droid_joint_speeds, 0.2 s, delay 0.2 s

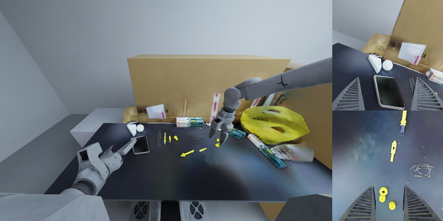R joints 57 -55 -154 -106 17 -4 55, 313 -313 58, -1 0 -100, 86 51 -1, 65. L joints 142 -17 -9 -166 -18 32 -12, 208 245 152, 92 -4 -39, 11 -93 34, 119. Base. Camera -116 23 578, 83 0 -55, 0 -100 1

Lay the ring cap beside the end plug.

[0.01, -0.11, 0.05, -0.02, -0.01, -0.09, 0.07, 0.45, 0.00, 0.00, 0.00, 0.00, 0.00, 0.00, 0.00, 0.01, 0.000, 0.000, 0.00]
